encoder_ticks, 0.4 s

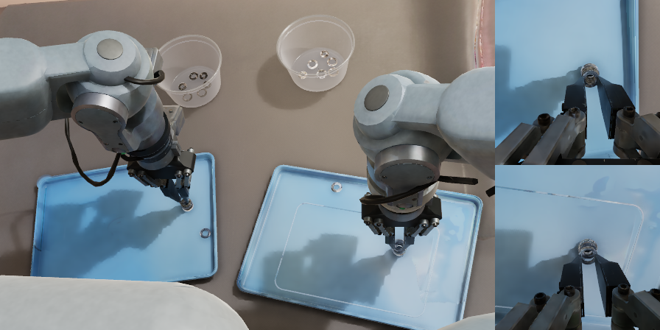R joints 15 38 -85 107 143 -23 56, 351 -214 33, 0 0 -100, 0 -100 0, 13. L joints -6 -55 69 -94 -150 23 -68, 415 96 34, 0 0 -100, 1 -100 0, 12. Camera -3 -199 860, 49 21 -85, 11 -98 -18
2223,2477,1076,3270,3680,1782,2680,13,1984,1418,2836,984,347,2312,1277,12

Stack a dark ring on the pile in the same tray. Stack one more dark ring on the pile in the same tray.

2219,2481,1076,3262,3675,1781,2677,9,1989,1413,2838,992,353,2314,1282,8
